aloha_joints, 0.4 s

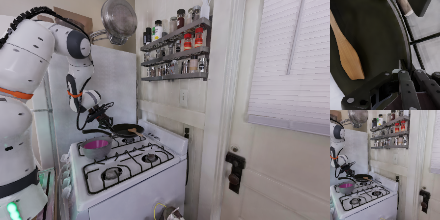R joints 20 24 34 -124 -68 129 39, 423 396 110, 51 -24 -82, -73 38 -57, 6. Camera 151 -570 442, 63 76 -18, 77 -64 3
[0.355, 0.419, 0.595, -2.159, -1.186, 2.248, 0.685, 0.07]

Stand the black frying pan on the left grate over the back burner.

[0.413, 0.493, 0.582, -2.058, -1.217, 2.157, 0.705, 0.00]
